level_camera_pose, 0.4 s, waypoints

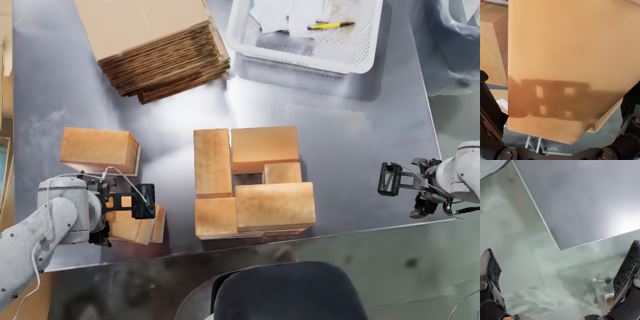R 407 1070 175, -10 100 3, 23 0 97, 120. L -283 987 115, 0 99 11, 7 11 -99, 120. Camera 1261, 0 97 23, 100 0 0
R602768294490600503523500597120 L429747279500599511507511401120

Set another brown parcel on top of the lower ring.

L429747279500600500551500414112
